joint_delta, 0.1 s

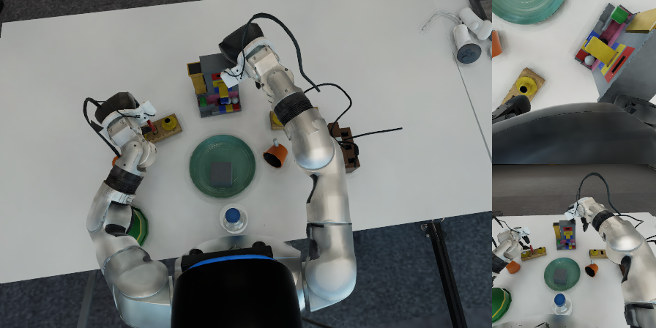R joints -90 -20 88 64 1 -5 21, 450 -49 169, -4 0 -100, 80 60 -3, 85, tips -30 34 121, -30 133 122, -53 48 55. L joints -42 39 -35 8 36 64 -33, 384 209 95, 12 -37 -92, 95 30 0, 33, tips 26 60 122, 29 109 119, 58 47 55. Camera 61 -17 725, 29 -3 -96, -10 -100 0

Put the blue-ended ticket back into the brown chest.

R511502504502501495505505t500500500i500500500m500500500 L552544422308573499509508t500500500i500499500m500500500
